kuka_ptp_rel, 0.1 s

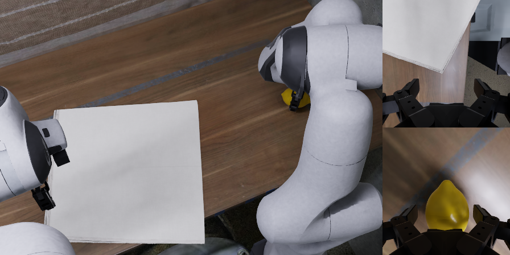R joints -18 19 -13 -140 11 158 49, 404 -514 30, 0 0 -100, -70 71 0, 85. L joints 0 -39 -1 -154 -1 111 45, 319 241 287, -6 0 -100, -100 1 6, 85. Camera -180 127 1252, 45 -22 -87, -44 -90 0

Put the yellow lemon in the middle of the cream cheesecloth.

R: PTP_REL {A1 -0.27, A2 -0.36, A3 0.12, A4 -0.40, A5 0.02, A6 0.11, A7 -0.57}
